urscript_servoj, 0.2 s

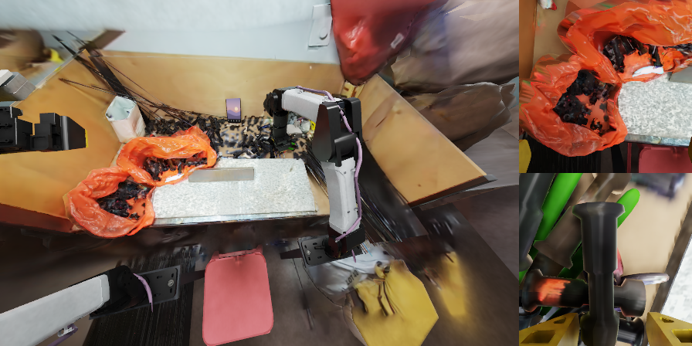R joints 12 137 117 -73 9 94, 447 -225 40, -2 -17 -99, -99 -15 4, 41. L joints 13 77 96 -83 6 11, 274 342 308, 46 0 -89, 1 -100 0, 94. Camera 8 -6 550, 51 -16 -85, -18 -98 8
servoj([0.2118, 2.3981, 2.0408, -1.2690, 0.1651, 1.6371]) # right
rq_move(145) # right
servoj([0.2210, 1.3423, 1.6828, -1.4481, 0.0960, 0.1924]) # left
rq_move(0) # left

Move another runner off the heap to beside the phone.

servoj([0.2075, 2.3824, 2.0164, -1.2300, 0.1683, 1.6203]) # right
rq_move(144) # right
